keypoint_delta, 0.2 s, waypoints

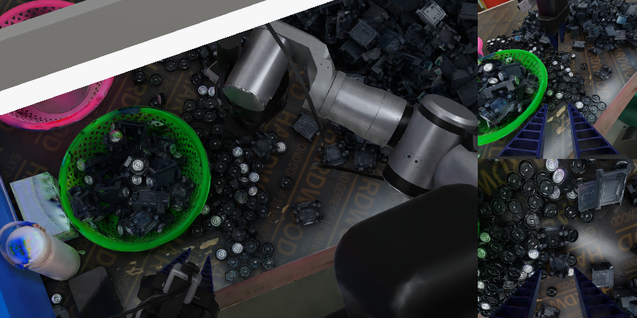R 31 1139 386, -6 100 3, 73 2 69, 47. L -66 1056 140, 28 49 83, 92 9 -37, 31. Camera 1211, 0 96 28, 100 0 0

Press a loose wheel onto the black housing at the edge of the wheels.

R500500500505500503498499497 L505524485506497498515501498
